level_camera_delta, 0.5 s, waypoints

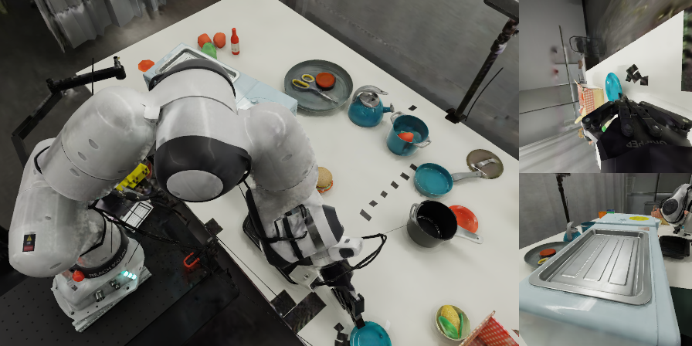R 242 924 135, 41 48 -78, -23 88 42, 3. Camera 971, 0 86 52, 100 0 0

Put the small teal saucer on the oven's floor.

R422443564500478501497
